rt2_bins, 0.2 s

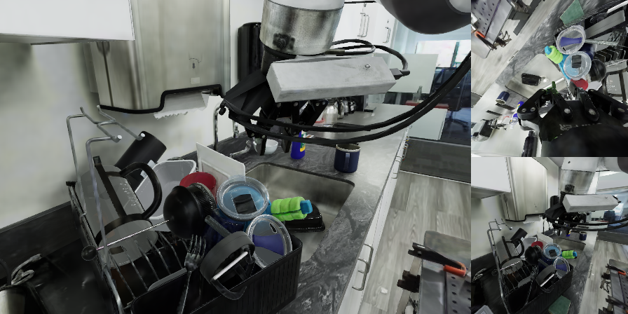R 447 178 446, 27 -28 -92, 65 76 -4, 40. Camera 248 568 586, 54 -77 -35, -82 -58 0

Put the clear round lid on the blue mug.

0 132 149 113 127 128 128 140
